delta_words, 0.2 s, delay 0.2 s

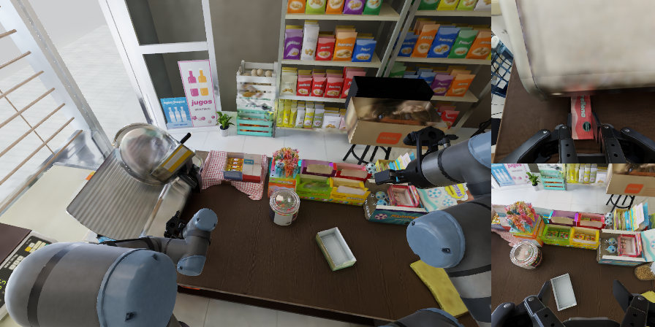R 407 532 427, -1 87 49, 100 3 -3, 88. L -295 932 421, -49 87 10, 20 0 98, 31. Camera 957, -2 72 69, 100 2 0

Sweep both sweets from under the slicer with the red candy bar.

L up 1 near 13 cw 29 close 31
